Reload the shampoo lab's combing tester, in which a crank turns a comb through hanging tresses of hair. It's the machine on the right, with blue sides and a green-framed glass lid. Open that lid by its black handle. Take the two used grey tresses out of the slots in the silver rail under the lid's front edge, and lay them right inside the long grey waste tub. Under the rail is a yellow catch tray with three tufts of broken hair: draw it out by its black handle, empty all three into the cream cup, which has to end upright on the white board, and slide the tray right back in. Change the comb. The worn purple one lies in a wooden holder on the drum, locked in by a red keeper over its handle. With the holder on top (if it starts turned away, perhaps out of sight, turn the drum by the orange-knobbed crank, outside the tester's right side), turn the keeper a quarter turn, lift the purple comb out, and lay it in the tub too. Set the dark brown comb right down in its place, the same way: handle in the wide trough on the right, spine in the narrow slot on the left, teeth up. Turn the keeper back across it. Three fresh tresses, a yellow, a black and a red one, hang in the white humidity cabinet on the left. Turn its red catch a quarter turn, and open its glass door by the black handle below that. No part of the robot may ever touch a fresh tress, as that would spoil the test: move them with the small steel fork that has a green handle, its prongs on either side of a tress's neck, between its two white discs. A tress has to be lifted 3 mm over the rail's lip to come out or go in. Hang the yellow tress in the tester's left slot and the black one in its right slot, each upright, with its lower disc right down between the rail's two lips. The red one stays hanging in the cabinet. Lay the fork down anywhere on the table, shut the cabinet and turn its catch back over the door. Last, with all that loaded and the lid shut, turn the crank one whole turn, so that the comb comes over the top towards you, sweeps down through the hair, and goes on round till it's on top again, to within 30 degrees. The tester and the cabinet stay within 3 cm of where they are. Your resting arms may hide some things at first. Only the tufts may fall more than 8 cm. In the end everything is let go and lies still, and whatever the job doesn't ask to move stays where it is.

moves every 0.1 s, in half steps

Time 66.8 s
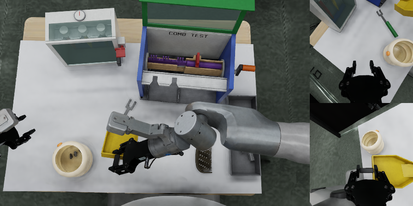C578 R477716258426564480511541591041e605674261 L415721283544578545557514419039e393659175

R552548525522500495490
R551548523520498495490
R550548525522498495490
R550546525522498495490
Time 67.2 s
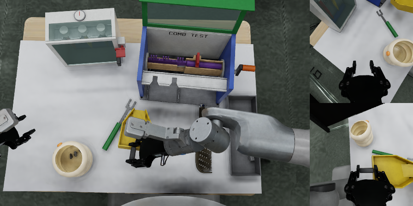C578 R487726264427568491511525596041e613671256 L415721283544578545557514419039e393659175

R553548523522498495490
R552548525522498495490
R553546523520498497490
R552544527522498497490e532498468
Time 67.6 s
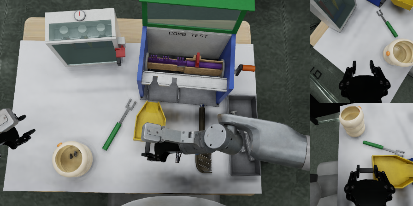C578 R496734269428570500510510599041e619669252 L415721283544578545557514419039e393659175

R552546527520498495490e528500468
R536538534512498497490
R521528539
R513520541504500500490
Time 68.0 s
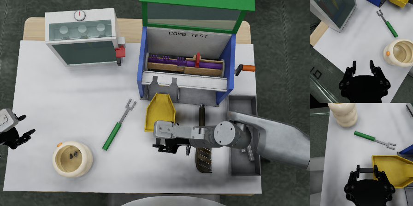C578 R504741277429570506508500600041e622669249 L415721283544578545557514419039e393659175

R506512526
R505510520
R501508522
R501506522
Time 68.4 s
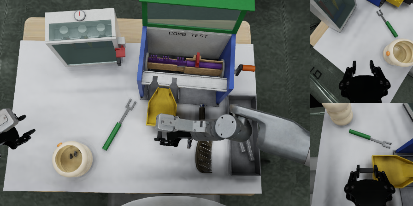C578 R505744281429570506508499600041e621669250 L415721283544578545557514419039e393659175

R499504518
R499504516
R499502516
R499502514
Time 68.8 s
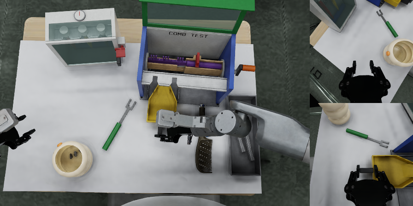C578 R506745284429570506508500600041e620669251 L415721283544578545557514419039e393659175

R499502514
R499502514
R499500510
R498496506
